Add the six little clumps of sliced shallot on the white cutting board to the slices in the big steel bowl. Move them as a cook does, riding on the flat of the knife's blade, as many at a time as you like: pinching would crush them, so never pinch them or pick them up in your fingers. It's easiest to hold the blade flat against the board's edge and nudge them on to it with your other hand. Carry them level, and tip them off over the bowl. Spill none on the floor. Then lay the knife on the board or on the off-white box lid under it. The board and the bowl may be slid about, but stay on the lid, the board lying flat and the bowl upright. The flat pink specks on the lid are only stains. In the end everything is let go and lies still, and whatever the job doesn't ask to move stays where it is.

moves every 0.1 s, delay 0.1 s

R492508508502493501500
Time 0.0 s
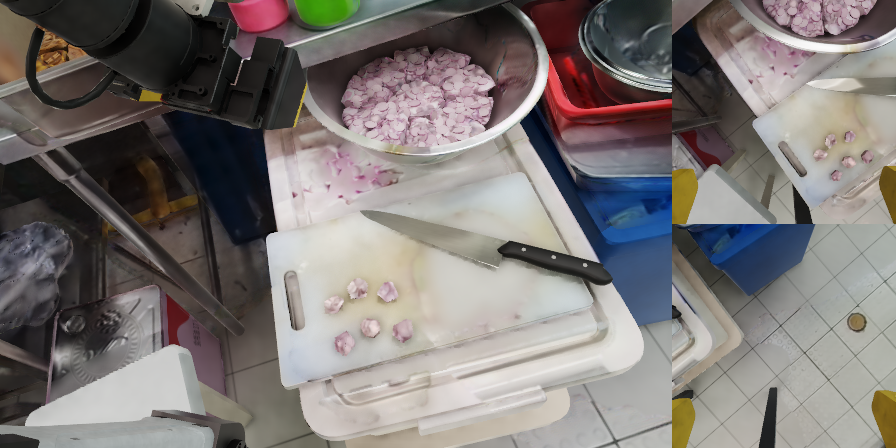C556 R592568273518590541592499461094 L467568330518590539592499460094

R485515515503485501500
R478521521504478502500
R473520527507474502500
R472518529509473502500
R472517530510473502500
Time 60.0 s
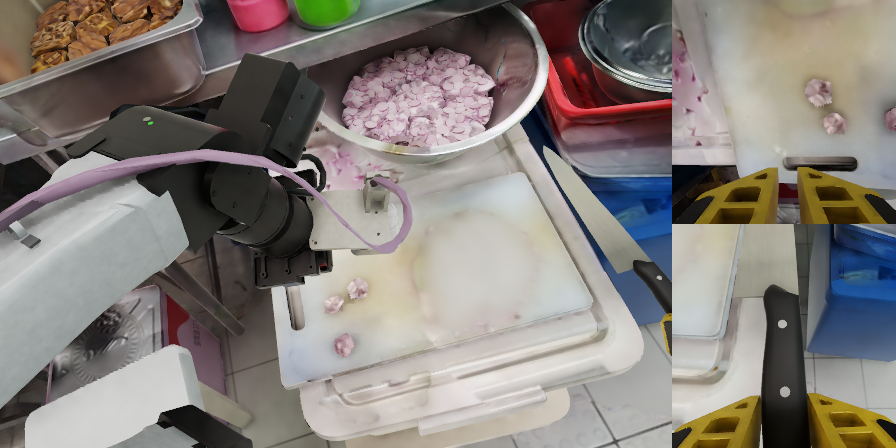C556 R568629297478571567595501531023 L478609315516595528504528404010

R505500502503501500490
R505497502503501499490
R504495502504501499490
R504495501503501500490
R504495501503501500490
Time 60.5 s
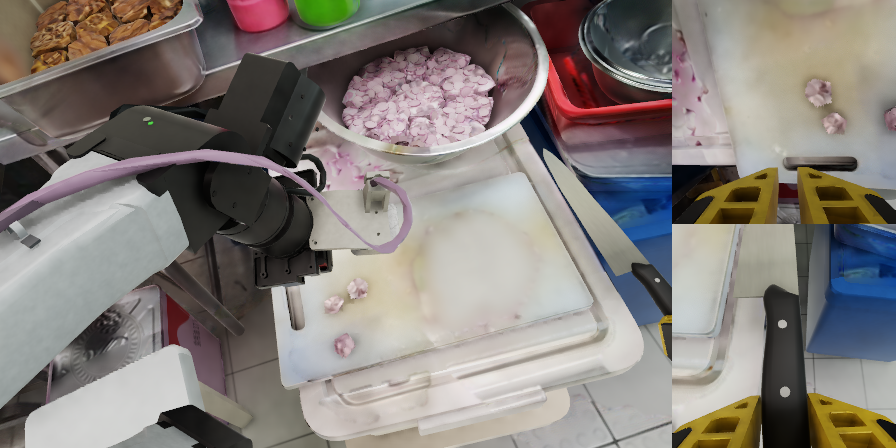C556 R569630297478571567595500531023 L478609315516595528504528404010

R504495501
R503495501
R501495501
R500496500
R499496501
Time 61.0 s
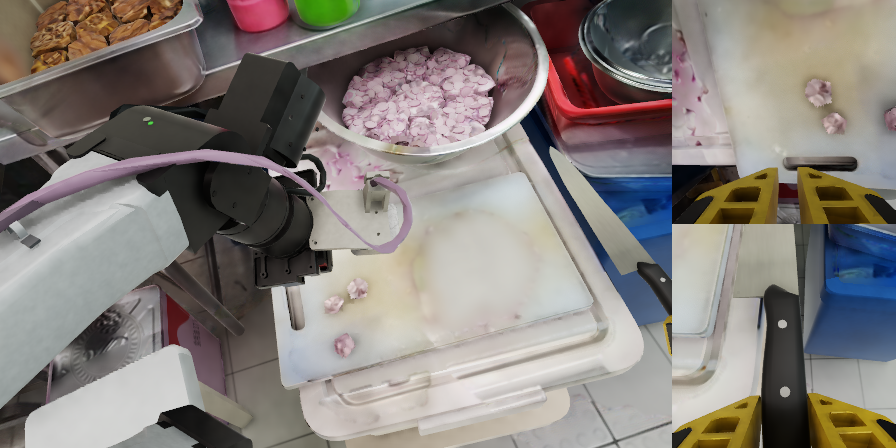C556 R570630297479570568596500529023 L478609315516595528504528404010

R499496501
R499497501
R499498500
hold
hold
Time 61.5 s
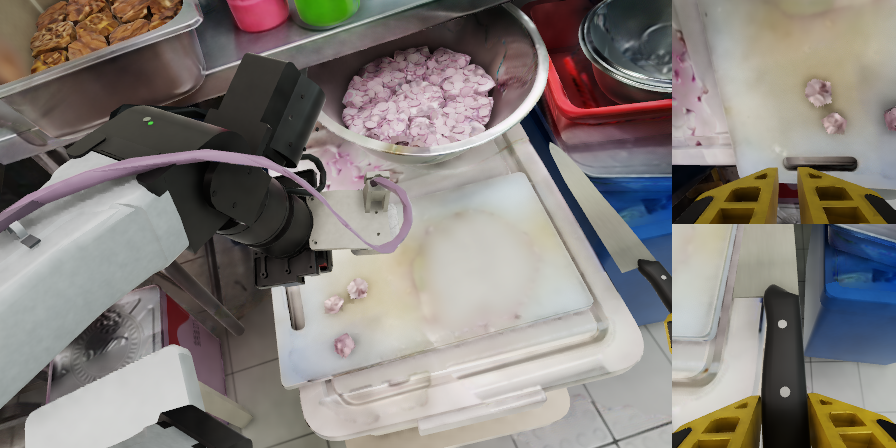C556 R570629298479569569595500530023 L478609315516595528504528404010

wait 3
R497506499 L498511501496504504500
R494513498 L497522502492508507500
R491517498 L495531503488512510500
R491520499 L493534504487514511500
R490519501 L493531504488515509500
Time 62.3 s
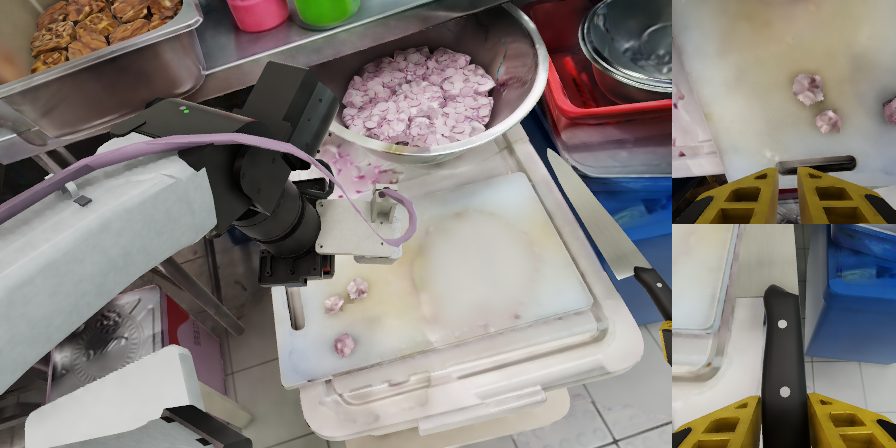C556 R568632296478569569595500530023 L476618315509598515493516402010

R493516502 L494526504490515507500
R496512503 L496520504492513505500
R499509503499502498490 L496517503493511504500
R500508502499502498490 L497515502494510503500
R500508501498502498490 L496514501494508503500
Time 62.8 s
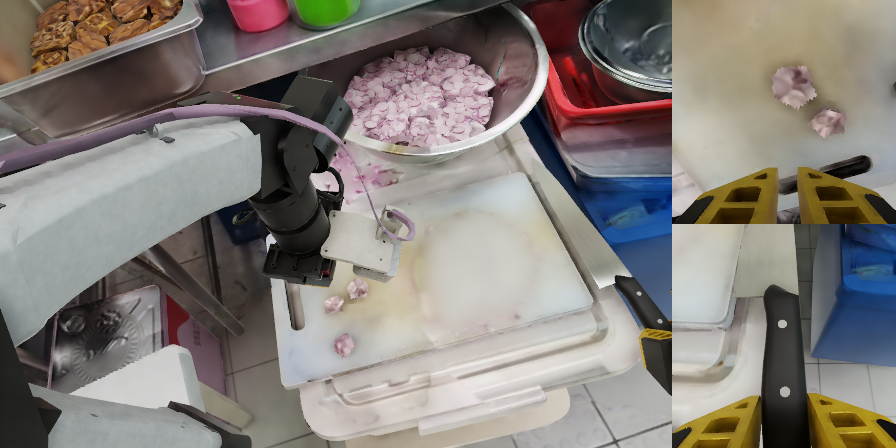C556 R565635296477568570595500531023 L475626317503600504477504403010

R499509500498502498490 L496513500494507503500
R498510500497502498490 L496512500494506502500
R499510499497502498490 L496511500495505502500
R498512499497502499490 L496508499496503502500
R497513498497502499490 L497505498497502501500
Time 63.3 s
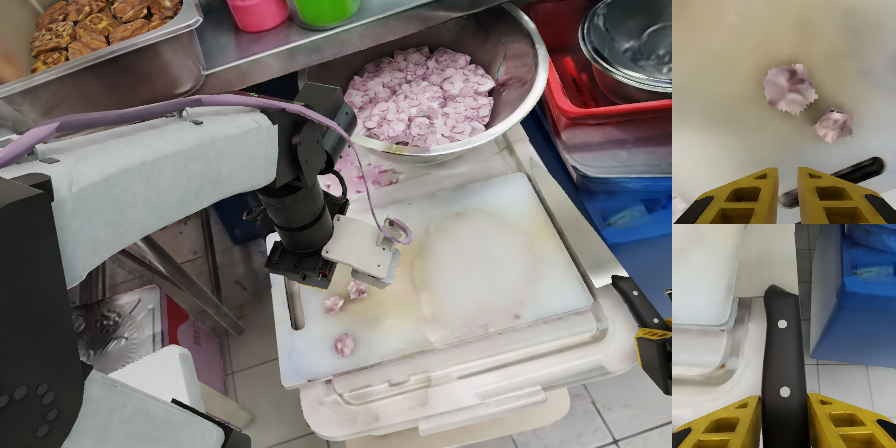C556 R564636296478568570595500530023 L475630318500600498469499405010

R497512499497501499490 L497503498
R499509499498501498490 L497503497
R501507501498502498490 L497503497
R501506501498502498490 L497503497
R501507500498502498490 L497503497
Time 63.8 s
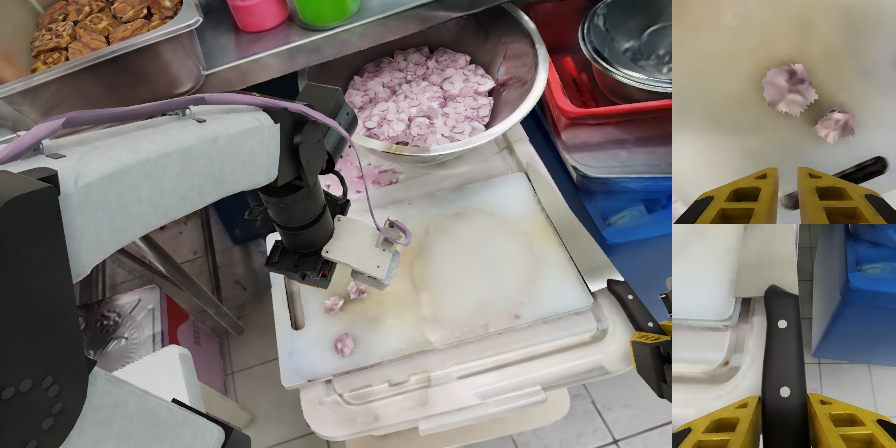C556 R563637296477568570595500531023 L474630318500600498468498405010

R501507500498501498490 L498503497
R501506500 L499502497
R501504499 L499501497
R500502499 L499501497
L499500498
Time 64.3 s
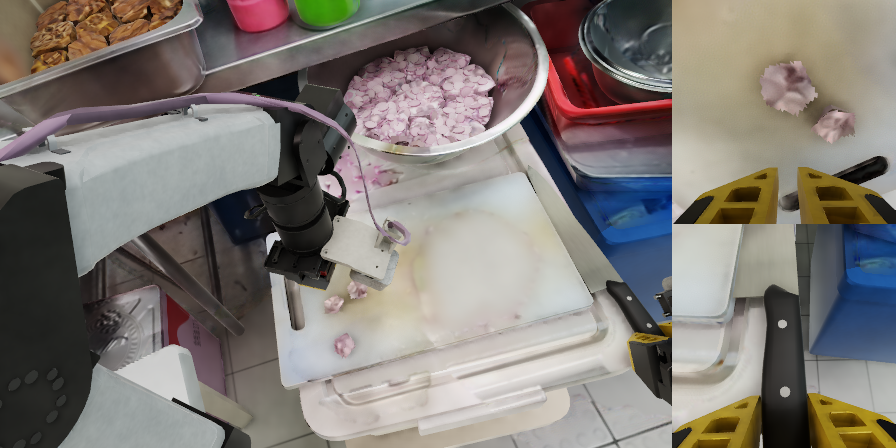C556 R564639296479569569596499530023 L474630318500600497468497405010

L499500498
L500500498
L500500498
hold
hold
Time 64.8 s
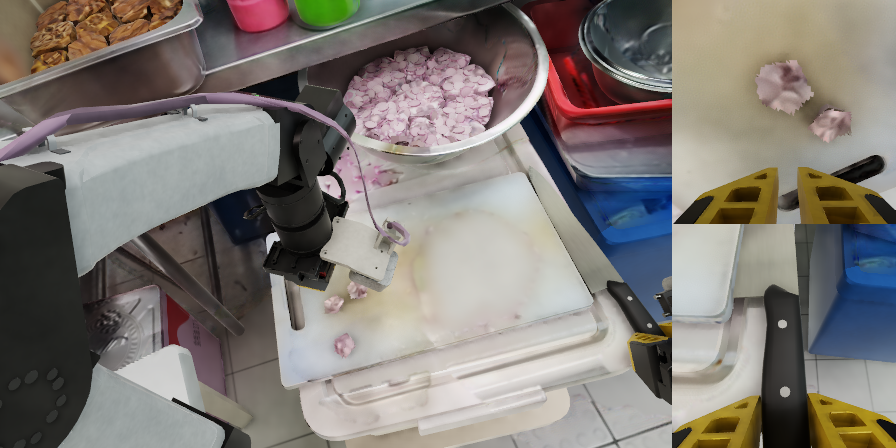C556 R564639296480570569596499529023 L474630317499600497468497405010

hold
L502509500496498502500
L504518499493497503500
L508519498492496504500
L513514499495496503500
L519504500500497501500
L522500499502497501500
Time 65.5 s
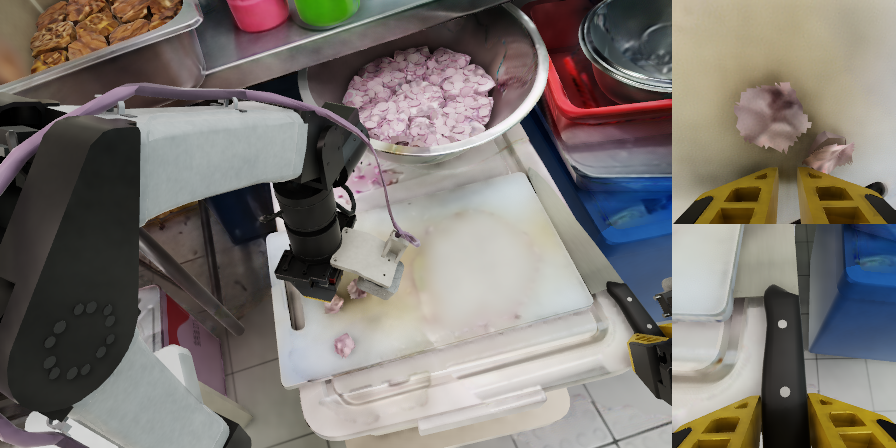C556 R564639296480570569596499529023 L476636316494599487471486405010

L524500496502492501500
L525500495503486502500
L526500494503480502500
L528500494503477502500
L529500496504476502500
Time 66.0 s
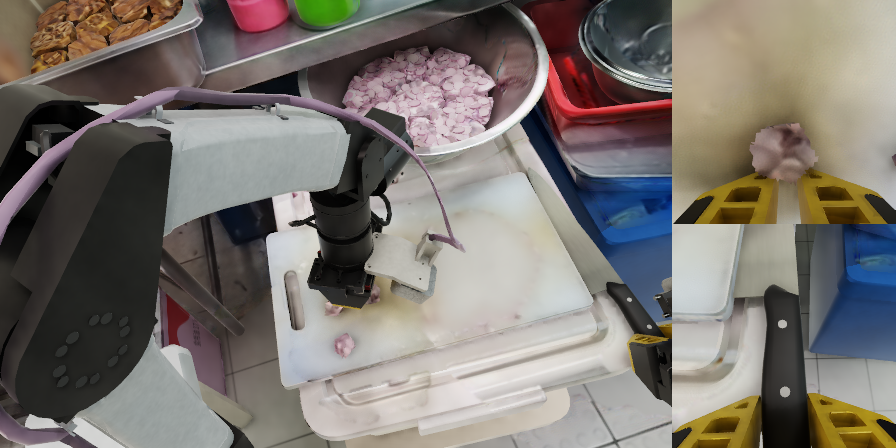C556 R564639296479570569596499529023 L484636312493599488483487402010

L530500497504476502500
L530500498504478501500
L530500499504479501500
L530500500504481500500
L531500501504483500500
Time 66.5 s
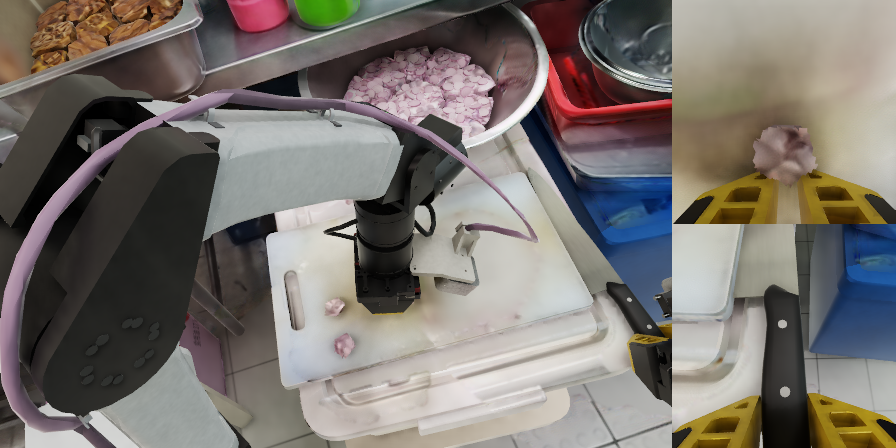C556 R564639296479570569596499529023 L495636310492599489506489401010

L531500502504485499500
L532500503504486499500
L532500503505488499500
L532500504505489498500
L531500504504490498500
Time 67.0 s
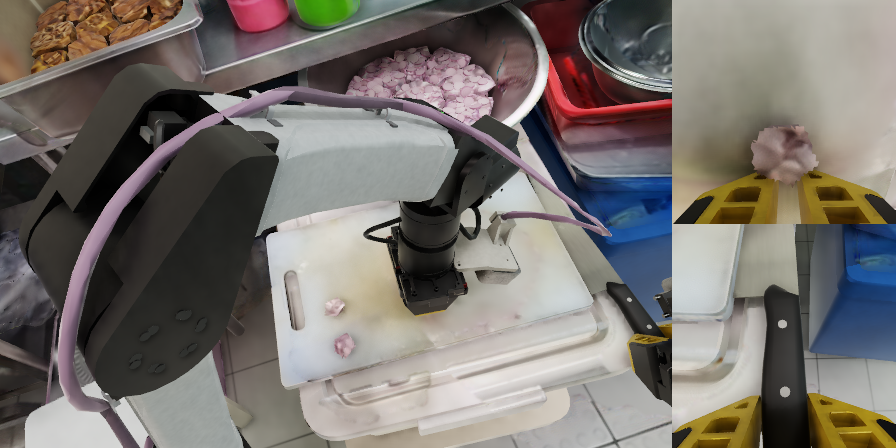C556 R564639296479570569596499529023 L506636310493599491519493402010

L531500506504490497500
L532500506505491497500
L533500506505492497500
L533500506504492497500
L533500507504492497500
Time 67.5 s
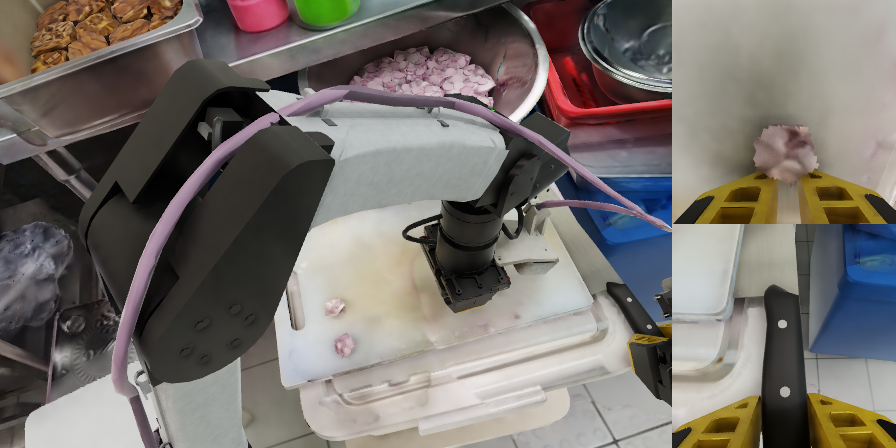C556 R564639296479570569596499529023 L517636311496600494527495404010

L532500507504494496500
L531500505504495496500
L532500505504496496500
L533500506504497496500
L533500506504498496500
